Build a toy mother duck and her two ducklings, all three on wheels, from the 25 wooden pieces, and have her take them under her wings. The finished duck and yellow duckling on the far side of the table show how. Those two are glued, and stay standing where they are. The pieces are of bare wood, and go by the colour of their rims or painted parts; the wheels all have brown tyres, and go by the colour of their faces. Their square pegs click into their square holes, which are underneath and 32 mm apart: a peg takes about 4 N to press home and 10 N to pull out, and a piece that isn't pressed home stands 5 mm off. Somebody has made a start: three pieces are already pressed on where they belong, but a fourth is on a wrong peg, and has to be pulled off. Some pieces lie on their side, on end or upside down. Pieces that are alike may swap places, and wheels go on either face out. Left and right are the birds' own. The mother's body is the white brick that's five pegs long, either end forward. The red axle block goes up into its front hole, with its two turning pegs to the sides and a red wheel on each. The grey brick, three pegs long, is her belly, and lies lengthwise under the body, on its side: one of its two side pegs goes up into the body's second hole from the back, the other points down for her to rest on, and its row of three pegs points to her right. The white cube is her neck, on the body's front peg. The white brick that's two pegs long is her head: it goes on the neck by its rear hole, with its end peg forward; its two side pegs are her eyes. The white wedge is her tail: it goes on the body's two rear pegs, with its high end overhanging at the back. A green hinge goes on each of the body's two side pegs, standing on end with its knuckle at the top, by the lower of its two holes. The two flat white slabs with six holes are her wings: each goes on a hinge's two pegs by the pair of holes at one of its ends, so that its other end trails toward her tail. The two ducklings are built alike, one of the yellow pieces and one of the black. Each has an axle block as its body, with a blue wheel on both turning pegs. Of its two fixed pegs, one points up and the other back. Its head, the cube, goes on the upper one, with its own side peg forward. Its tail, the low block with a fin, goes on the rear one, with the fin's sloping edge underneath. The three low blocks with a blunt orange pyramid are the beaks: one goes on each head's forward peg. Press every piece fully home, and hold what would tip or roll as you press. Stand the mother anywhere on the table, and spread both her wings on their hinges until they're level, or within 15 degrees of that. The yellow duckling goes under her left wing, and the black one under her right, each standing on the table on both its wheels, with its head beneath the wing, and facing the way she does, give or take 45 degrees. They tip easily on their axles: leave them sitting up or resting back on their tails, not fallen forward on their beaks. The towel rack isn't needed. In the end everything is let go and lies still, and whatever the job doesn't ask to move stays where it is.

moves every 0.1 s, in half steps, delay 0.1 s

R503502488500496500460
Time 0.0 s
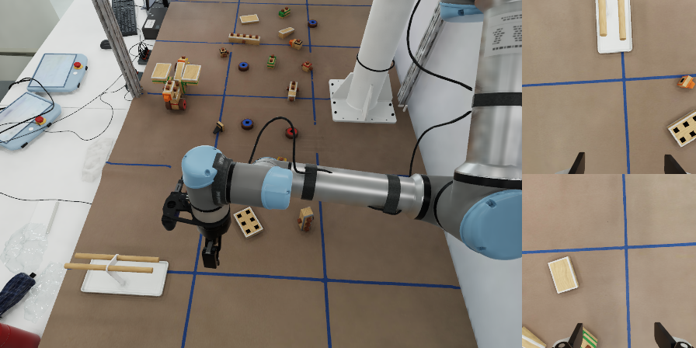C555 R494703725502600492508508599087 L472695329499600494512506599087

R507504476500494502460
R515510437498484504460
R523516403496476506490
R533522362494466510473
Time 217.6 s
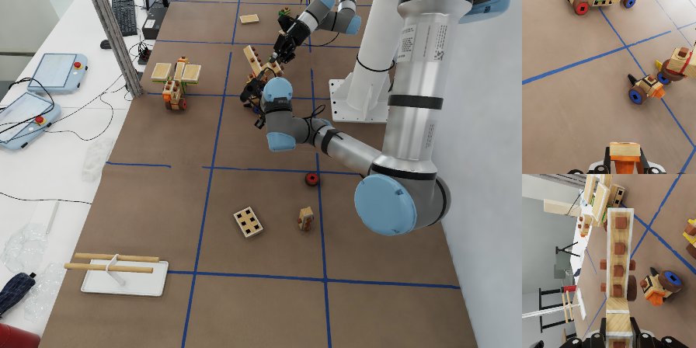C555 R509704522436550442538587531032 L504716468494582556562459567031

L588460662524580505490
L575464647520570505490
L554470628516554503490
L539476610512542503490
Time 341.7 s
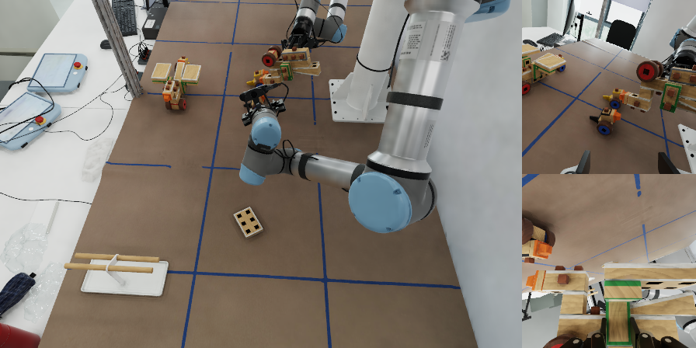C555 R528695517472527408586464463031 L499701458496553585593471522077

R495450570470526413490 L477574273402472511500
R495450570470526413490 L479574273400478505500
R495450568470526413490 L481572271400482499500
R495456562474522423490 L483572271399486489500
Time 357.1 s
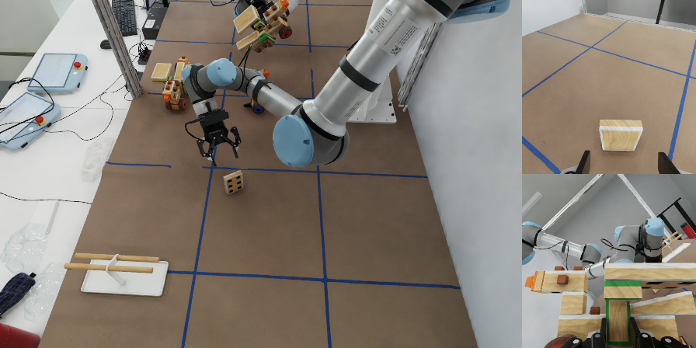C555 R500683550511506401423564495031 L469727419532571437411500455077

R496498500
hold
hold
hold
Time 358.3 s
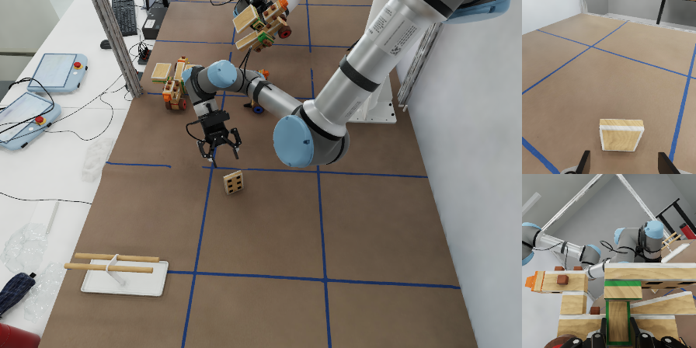C555 R500683550510506401423564496031 L470729418532571437411499455077

L524548455
L522546459
L520542463
L517532469
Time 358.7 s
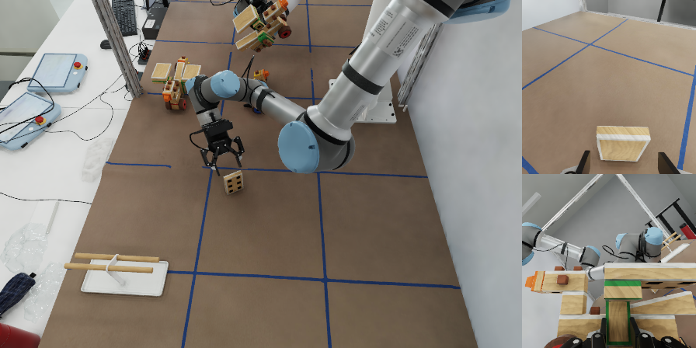C555 R500683550510506401423564496031 L472734413531571437411499455077

L515526475
L511518481
L507514486
L506508490
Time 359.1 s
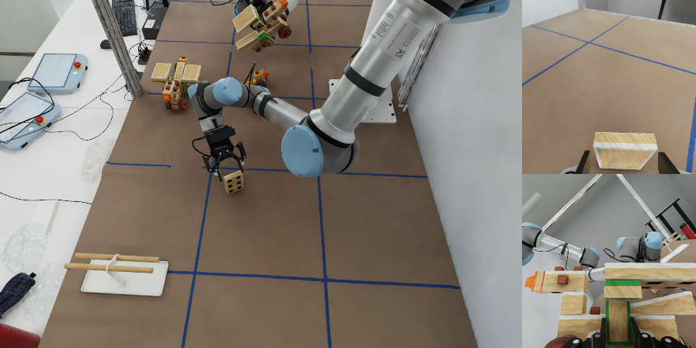C555 R500683550510506401423564496031 L474737410531571437411499455077

L504506494
L504502496502500500460
L502502496502500500460
L502500498502500500460
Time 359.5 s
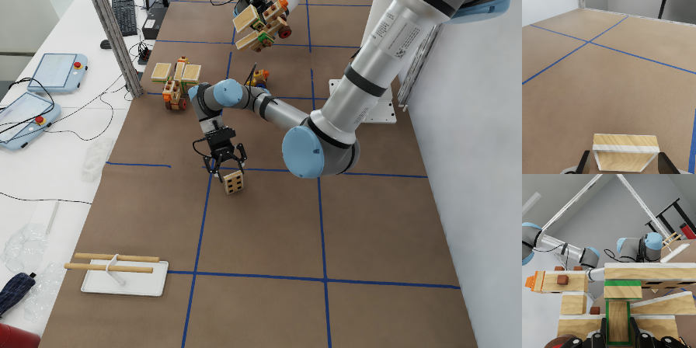C555 R500683550510506401423564496031 L474738409531571437411500455076

hold
L500498500500500500460
L500498500500500500460
L500498500500500500460
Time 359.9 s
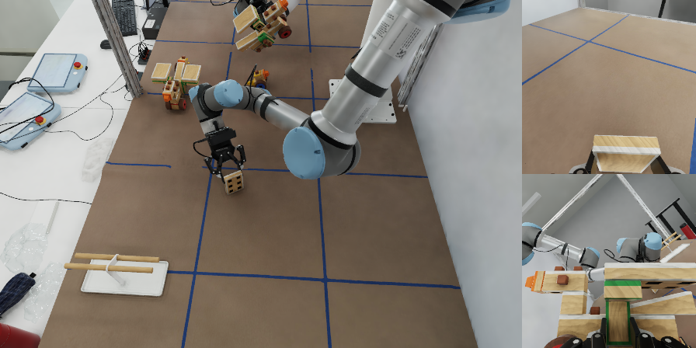C555 R500683550510506401423564496031 L474738409531571437411500455063

L500494500
L500488500
L498466500500502498490
L496448500500504498490
L481430519510532494490
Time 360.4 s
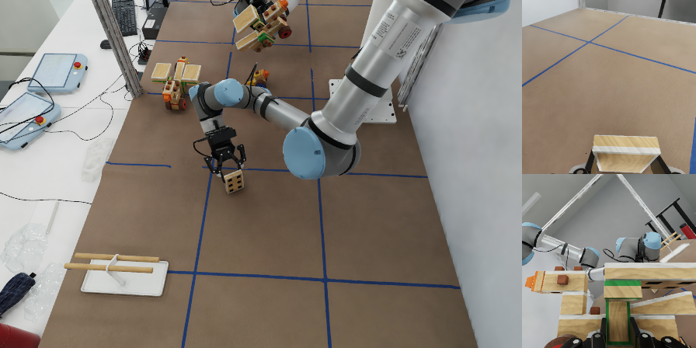C555 R500683550510506401423564496031 L474737410531571437411500455063

L466418540519558487490
L453426564527586483490
L446436585531606478490
L443454605531618478490
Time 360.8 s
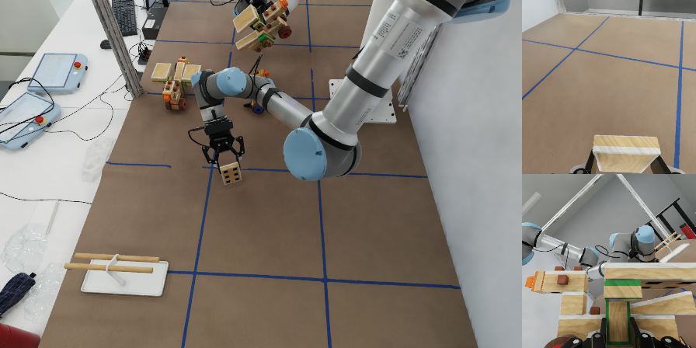C555 R500683550510506401423564496031 L471728414522574437404507474063

L446468621529626479490
L451476637525630481490
L455482648523634483490
L464482660519634487490
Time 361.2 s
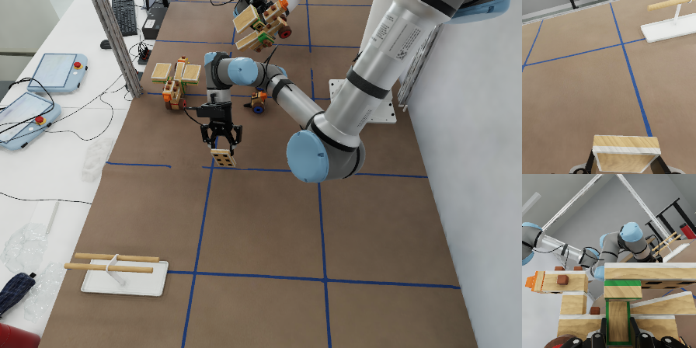C555 R500683550510506401423564496031 L465723427498582442405516526063

L470482670518636491490
L483478681514636495490
L491476689510636500490
L504470696506636506490
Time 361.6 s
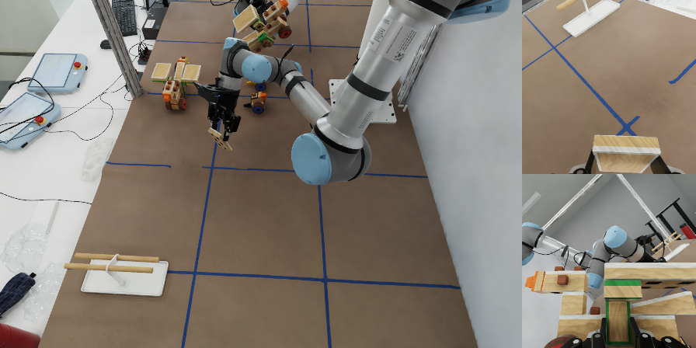C555 R500683550510506401423564496031 L461721447473587458435516574063

L514466704503636512490
L528458707501636520490
L540452710499634526490
L556444710496632534490
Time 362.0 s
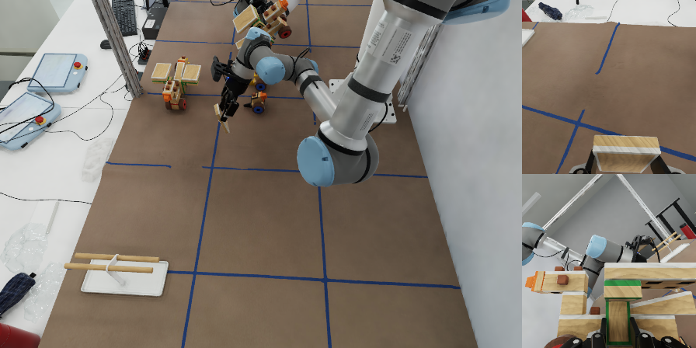C555 R500683550510506401423564496031 L461718471452586482486513598063

L570438707496628542490
L588430700495624552490
L599422691493620560490
L617416677492614572490
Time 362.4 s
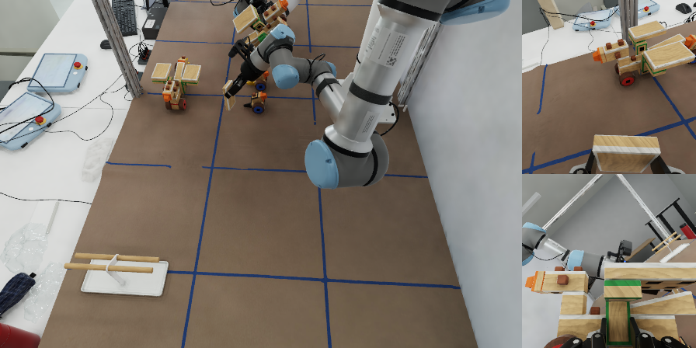C555 R500683550510506401423564496031 L469711496437577512537516591063

L630412660492606582490
L647412631490594593490
L657418602491584603490
L646432571491564601490
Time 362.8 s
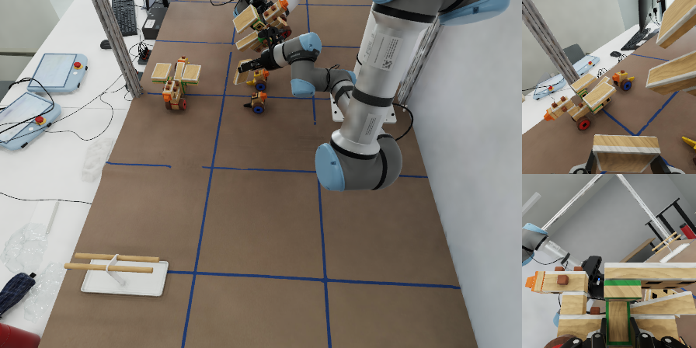C555 R500683550510506401423564496031 L484701517428555542566537565063

L632446548493546594490
L592462534495526570490
L555472529496514546490
L527482525499506526490
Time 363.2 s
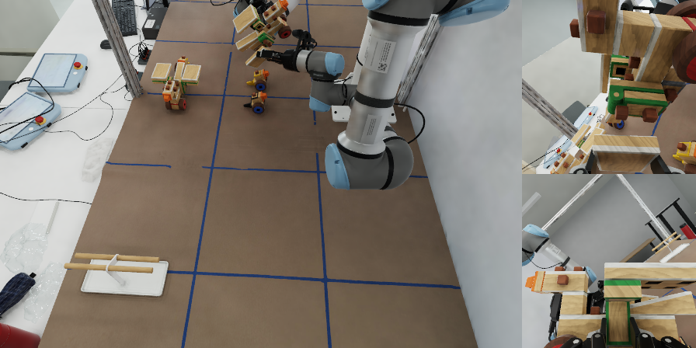C555 R500683550510506401423564496031 L499694524424527559560563549063

L511488521499502512490
L505494516
L502498510
L500500506
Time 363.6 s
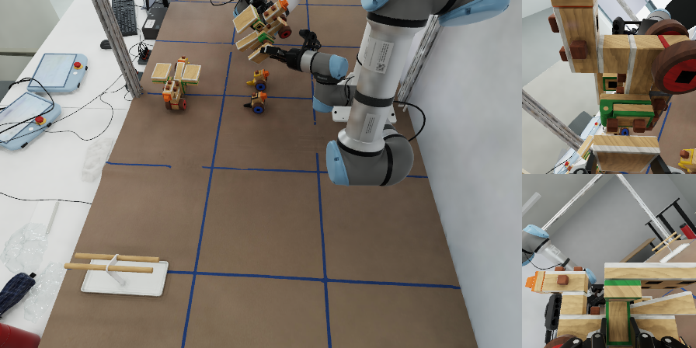C555 R500683550510506401423564496031 L502692527423521560556568547063

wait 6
L500498504
L500496508
L500496510
L500494510
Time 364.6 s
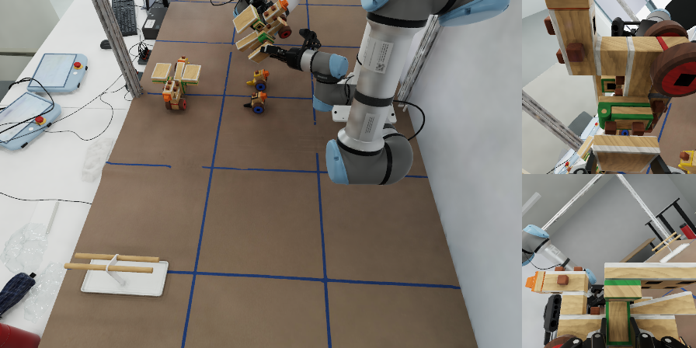C555 R500683550510506401423564496031 L502692528423521560555569547063

L498496508
L498496506
L498496506
L498496506
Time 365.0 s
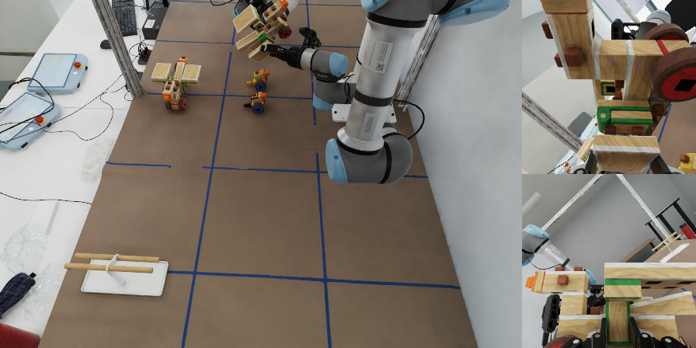C555 R500683550510506401423564496031 L502691529423522560555569547063

L496496506
L496496508
L494496508
L494494508
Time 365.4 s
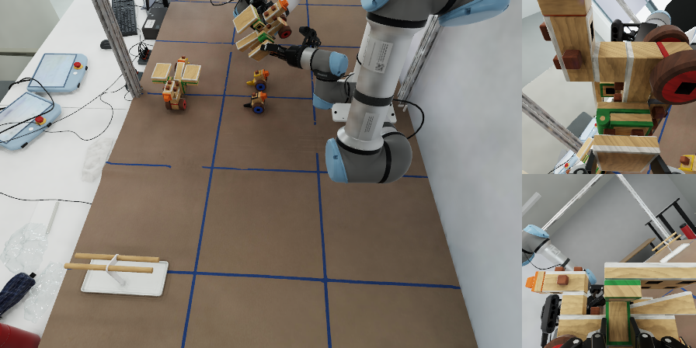C555 R500683550510506401423564496031 L502691530423522560555569547063

L494494510
L494494510
L494494510
L494494508
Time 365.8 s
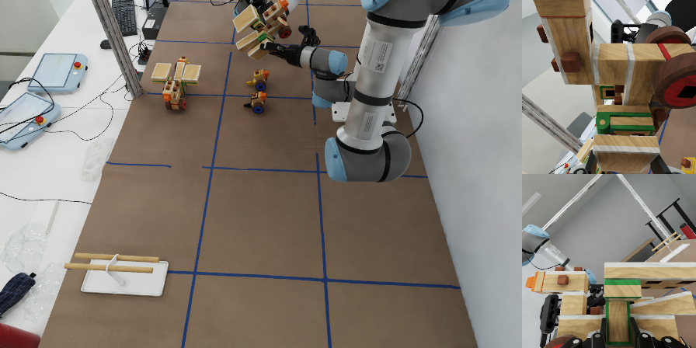C555 R500683550510506401423564496031 L501690531423522560555569547063

L494494508
L496496506
L496496506
L498496504
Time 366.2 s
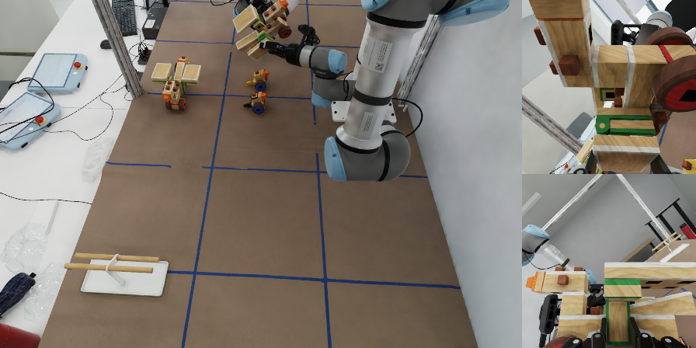C555 R500683550510506401423564496031 L501690532423522560555569547063

L498496502
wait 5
L500498500498502500490
L500498498494504500490
L500498496486510501490
L500498494480516499490
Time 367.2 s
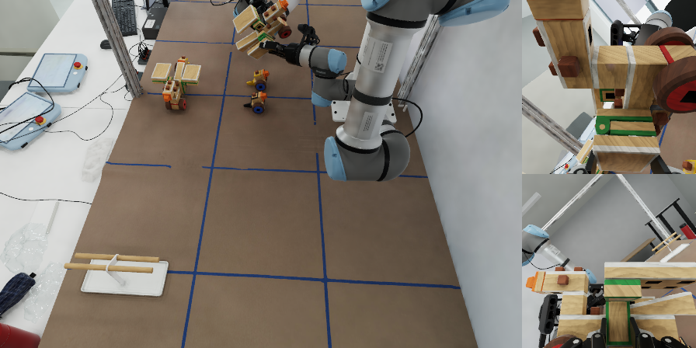C555 R500683550510506401423564496031 L501690532423522560556569546063

L500498490470526499490
L499496488464532498490
L497496486458536498490
L497494484454538498490
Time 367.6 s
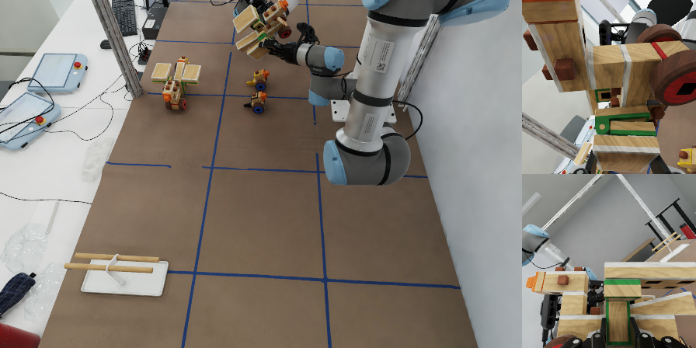C555 R500683550510506401423564496031 L500690531428529563559573533063

L497494484452540498490
L497492484450540498490
L497492484450542498490
L497490484450542498490
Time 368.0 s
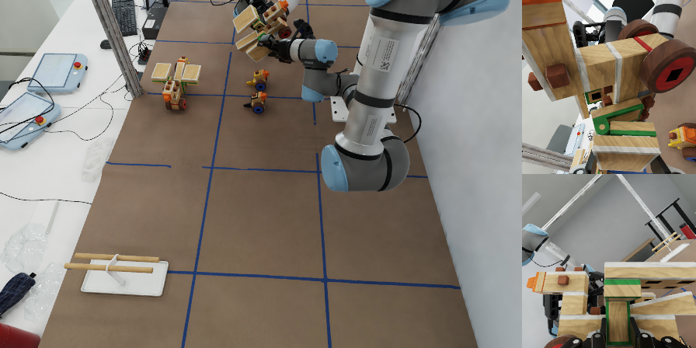C555 R500683550510506401423564496031 L500689529439543567563577508063

L495490486452542496490
L495488486452540496490
L495488488452540496490
L493486488452540498490
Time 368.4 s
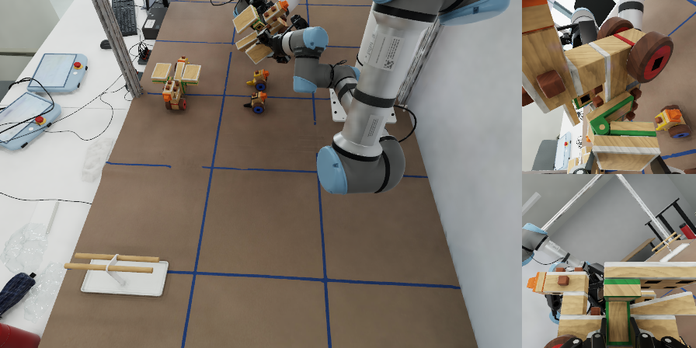C555 R500683550510506401423564496031 L499689527451557566563575481063

L494484490452540498490
L492484490452542498490
L492482490452542498490
L492482492452542498490
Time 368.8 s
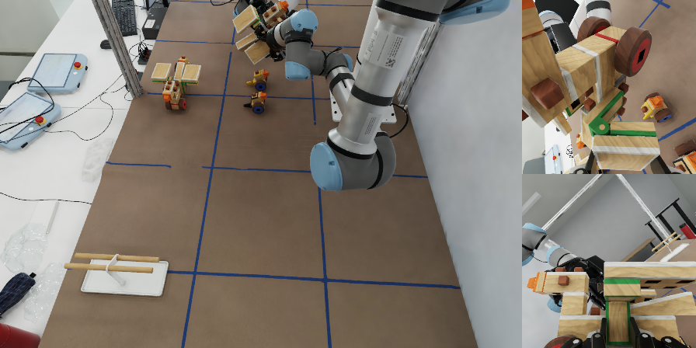C555 R500683550510506401423564496031 L498688526462571560558568456063

L492482492452540498490
L492482494452540498490
L492482496452540498490
L490482496452540498490
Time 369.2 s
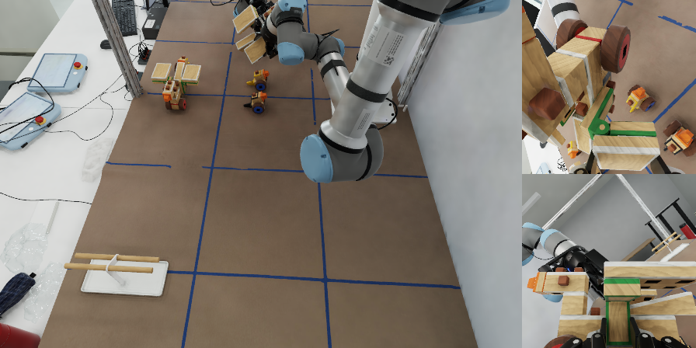C555 R500683550510506401423564496031 L497686525472582549549557434063

L490482496454538498490
L492484498458534498490
L492486498466528498490
L494488500474522497490
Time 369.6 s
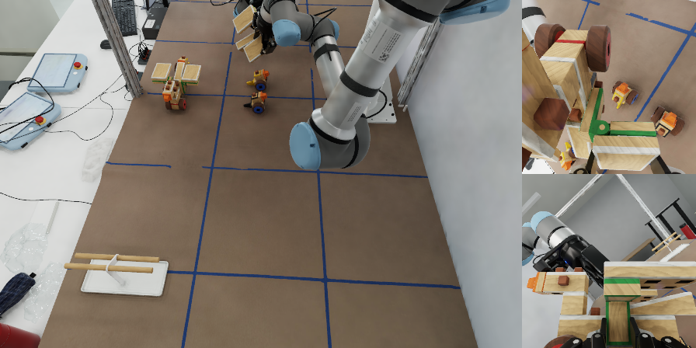C555 R500683550510506401423564496031 L496685525480592535537540416063

L496492500484514499490
L496494500490510498490
L498496500496506500490
hold
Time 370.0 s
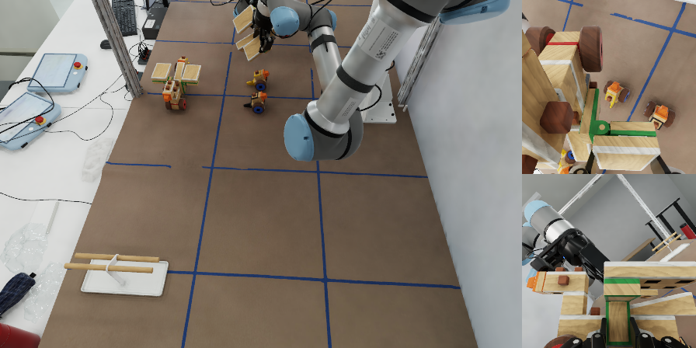C555 R500683550510506401423564496031 L496684525482594530532534412063

hold
hold
hold
hold
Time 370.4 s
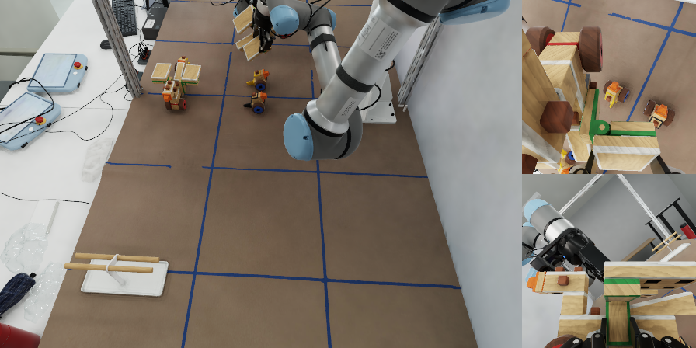C555 R500683550510506401423564496031 L495684525482594529531534411063

L502498500500500500514
L502498498500500500514
L502498498500500500514
L502498498500500500514
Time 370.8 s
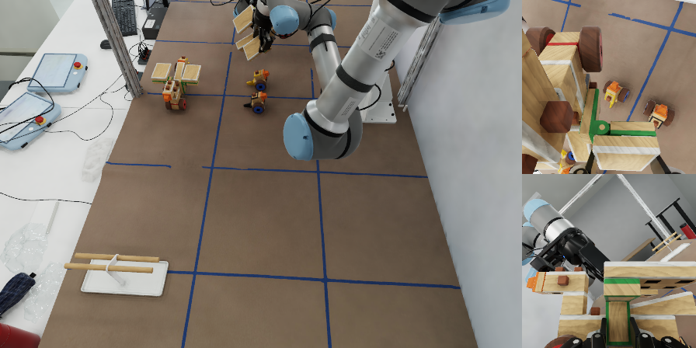C555 R500683550510506401423564496031 L495684525482594529531533411065

L502494498500500500510
L502490496
L506472492
L507456486
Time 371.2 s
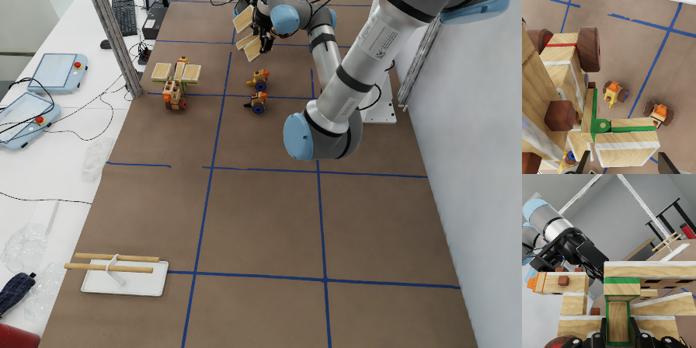C555 R500683550510506401423564496031 L496683525483594529531533411077

L513436475510486496500
L519422469522472491500
R500500500504500504490 L520438465539450480500
R500500498506500508490 L522460463553432471500
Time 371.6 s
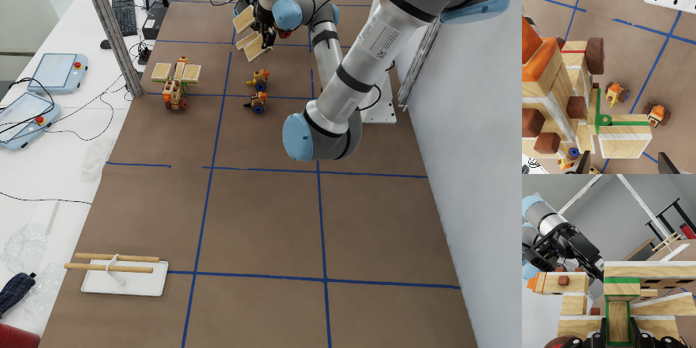C555 R500683550510506401423564496031 L497676523483593532536536414077

R502500494519502521490 L520484467562420463500
R504500492528502533490 L521502469568414455500
R503500488540504544490 L519514471571414444500
R505500486551504554490 L519522473573416438500
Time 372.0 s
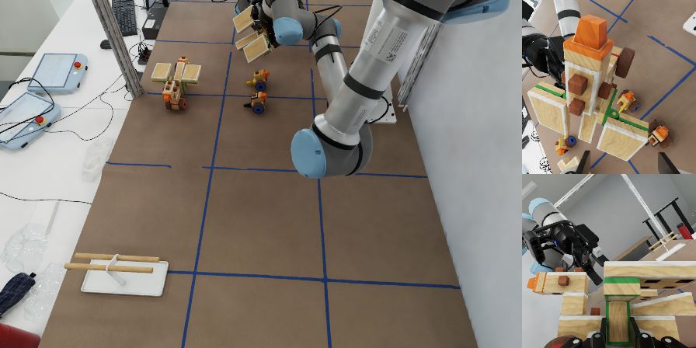C555 R500683549508515401417556502031 L500674519482585550568547444077

R505500484557504559490 L519528473573420430500
R507498484561504563490 L517532473572424424500
R507498486561504565490 L519534473572430416500
R511500483563504567490 L521536473570436413500
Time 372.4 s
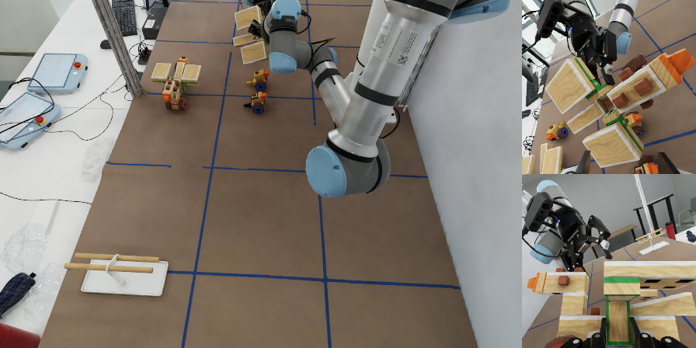C555 R500683547500536407407535513031 L502676516484573567591538480077

R511500485563504567490 L521536471570444407468
R511500485563504567490 L523536471567448403468
R509498486565504567490 L523536471565456397468
R509498486565504567490 L523536471563462393490
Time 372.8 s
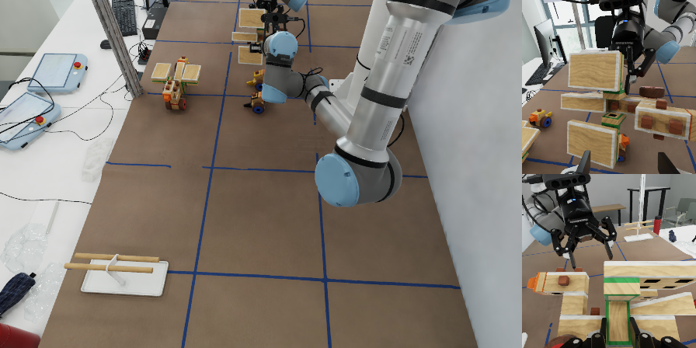C555 R501683544485557419402504521031 L504680514489555583599502511069

R509496486565504567490 L523536471559470389484
R509496488563504567490 L523536473556476385500
R508496490557504559490 L523536483552484383500
R508494490551504554490 L524536493548490384500
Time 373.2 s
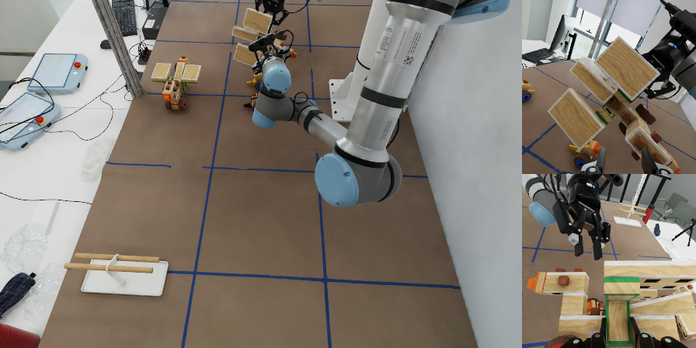C555 R501683543465569437406471520031 L506685511497535594587454520045

R506492490538502540490 L520532509537494406500
R506494492530502531490 L517526525527498429500
R504494494517500519490 L511520527518500455500
R502496494511500512490 L507512528511500475500
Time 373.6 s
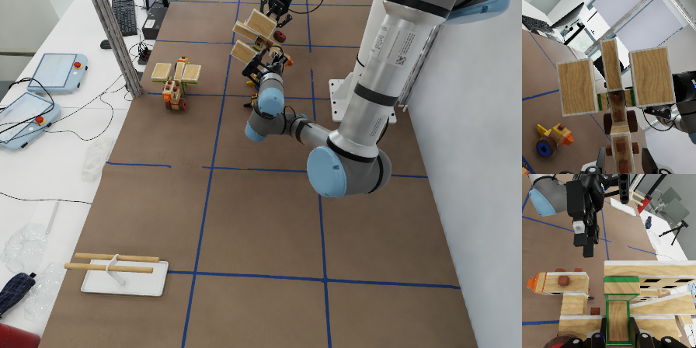C555 R502682542451572450414451514031 L509688511505518598560421512045

R502496496504500506490 L503508520505500488500
R502496496 L503504512502500494500
R502498496 L502502506
R502498496 L502502504
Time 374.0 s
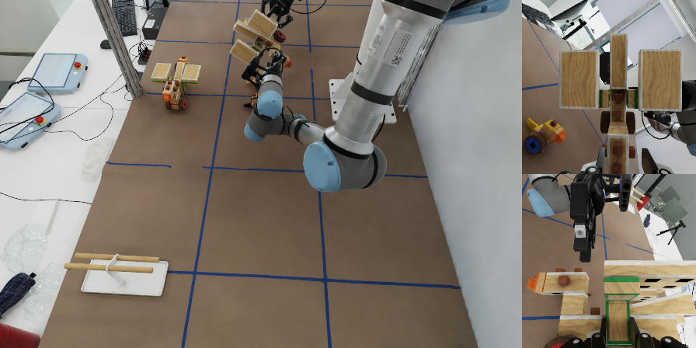C555 R502682542449572453416448512031 L509690514506515599554416509045

hold
hold
hold
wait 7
L498502508502502500500
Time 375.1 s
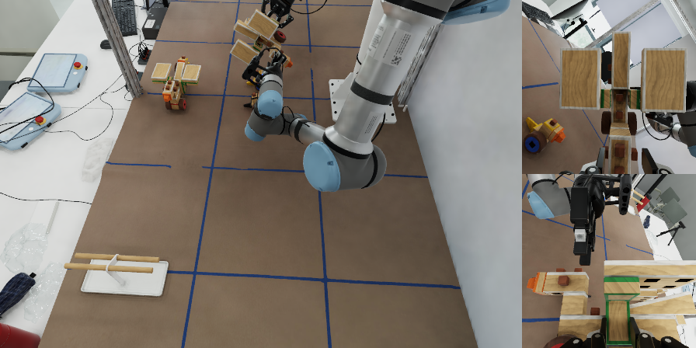C555 R503682541449571452416448513031 L509690514506515599554416509045

L501506518504502500500
L502508536506504500500
L504510550506504500500
L505510562
L505510568
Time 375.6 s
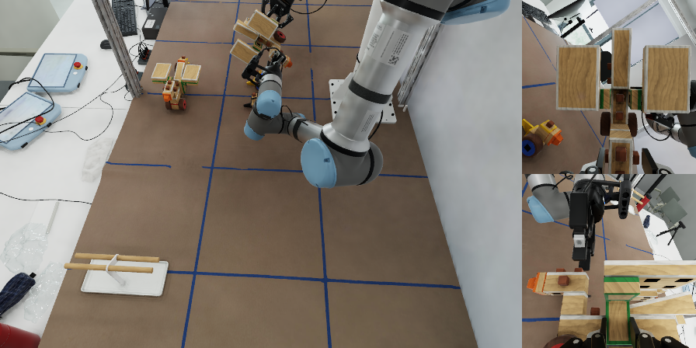C555 R502682541449571452416448513031 L509691518507513599554416507045

L505508564
L505508558
L504506546
L504506536
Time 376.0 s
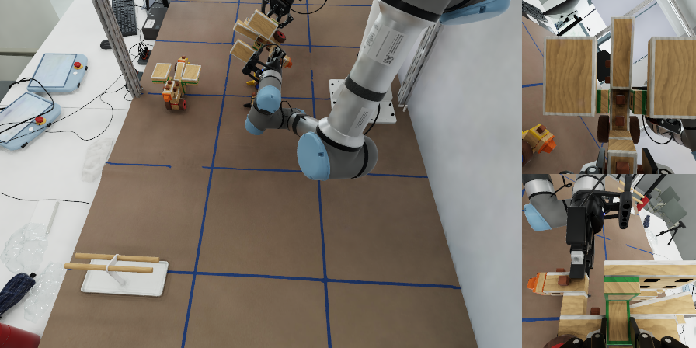C555 R502682541449571452416448513031 L510692525508512599554416506045

L503504526
L501502518
L501502512
L500502506
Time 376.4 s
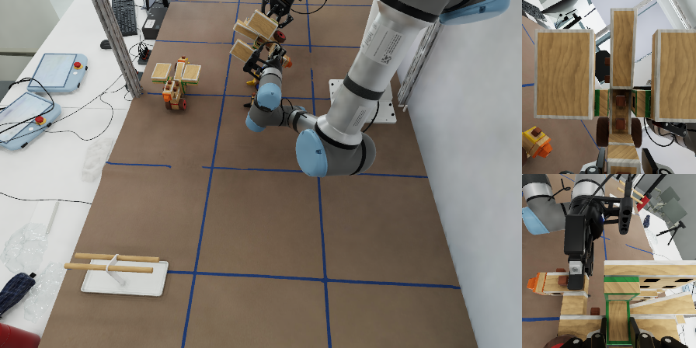C555 R502682541448571453416448513031 L510692529508512599554416506045

L500500504500500500460
L500500500500500500460
L500500500500500500460
hold
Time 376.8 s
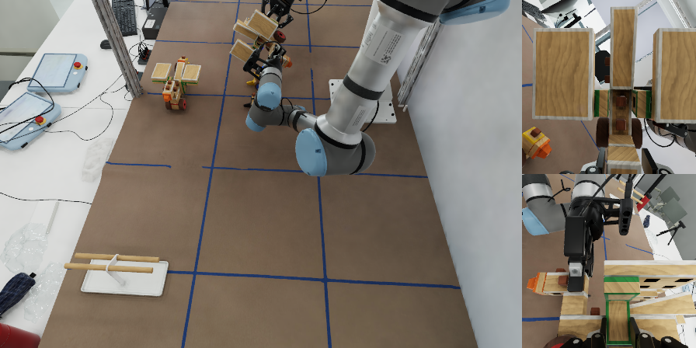C555 R502682541448571453416448513031 L510692529508512599554416506038

L500500500500500500468
L500500500500500500468
R500500500500500500514 L500500500500500500468
R500498500500500500514
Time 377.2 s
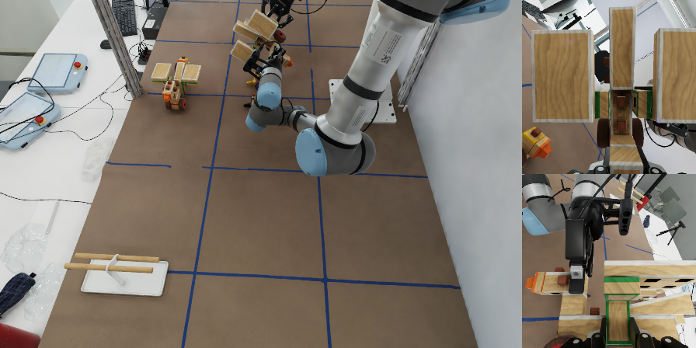C555 R502682541448571453416448513031 L510692529508512599553416506032

R500498500500500500514
R500498500500500500514
R500500500500500500510
hold
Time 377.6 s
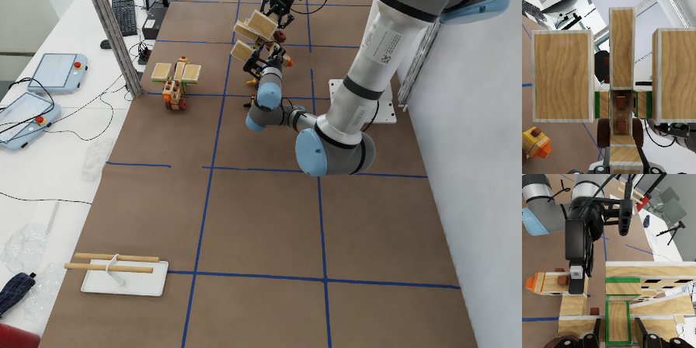C555 R502682541448571452416448513045 L510692530508512599553416506032

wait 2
R502498502
R504494504
R515480513 L500500500494498498490
R523468521 L500500500490498496490
R534468546496500496500 L502500502474496491490
R543470566494500490500 L502500502459492486490
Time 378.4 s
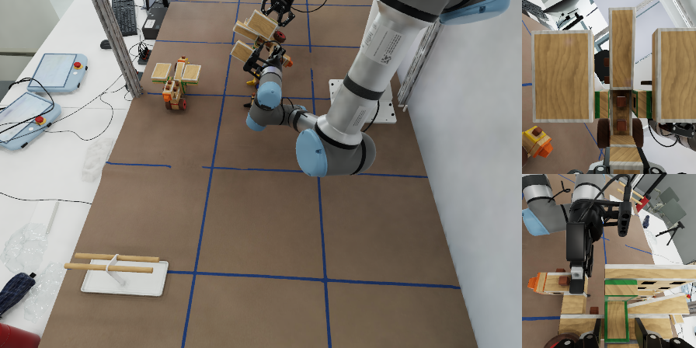C555 R503680542448571452416447513045 L510693530508514599553415508032

R530516591483500479500 L502500502441490479490
R515558607476502469500 L500498502429486475490
R494602614470502461500 L502498502419486472490
R482634617466502458500 L504498500414484470490
